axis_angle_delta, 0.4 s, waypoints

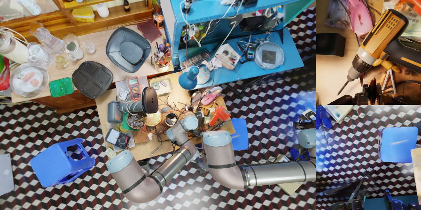R 133 -716 400, 20 -16 -97, 20 97 -12, 37. L 364 -197 110, 27 -17 -95, -96 -7 -26, 16. Camera 258 53 1395, 17 -4 -98, -25 -97 0

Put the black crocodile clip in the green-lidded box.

right position: 0.0 0.0 0.0; gripper: 3.8
left position: 4.5 4.5 4.4; rotation: 0.40 -0.24 -0.88 30.4; gripper: 0.0
